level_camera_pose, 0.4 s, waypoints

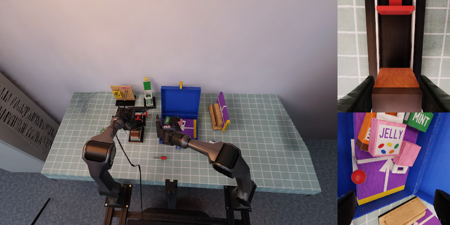R 30 931 442, 23 81 54, -11 -53 84, 81. L -212 967 463, 1 99 13, 100 -1 -3, 44. Camera 1053, -2 86 50, 100 2 0
R508733360523581554489447584081 L447742366501599513600499497044

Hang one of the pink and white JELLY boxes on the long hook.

R509734365522586546541450576082 L447742366501599513600499497039
